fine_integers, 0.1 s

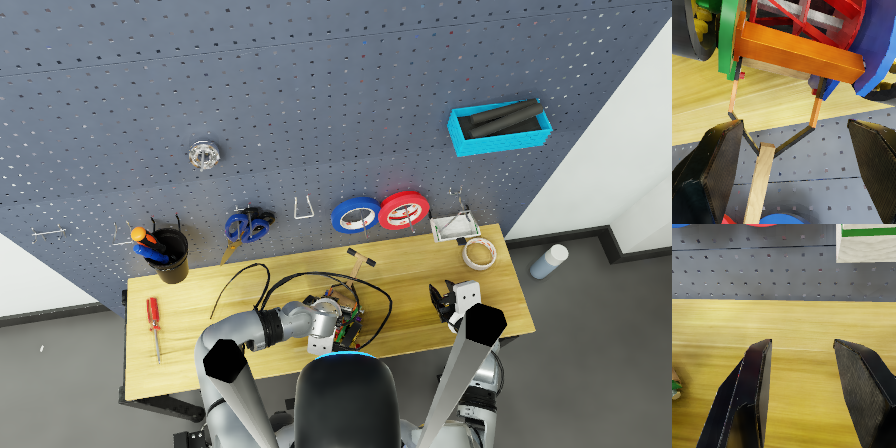R 321 -230 143, 88 27 -39, 25 -96 -11, 35. L 295 3 117, 42 -17 -89, 29 96 -5, 59. Camera 6 17 1128, 43 -3 -90, -4 -100 1
32111,-23014,14256,-24280,-2191,-15859,3455,29495,296,11695,3762,26514,-1538,5934

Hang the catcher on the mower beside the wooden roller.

34187,-25670,15948,-24739,-1852,-16337,3464,29127,81,12111,2347,27015,-1543,5198
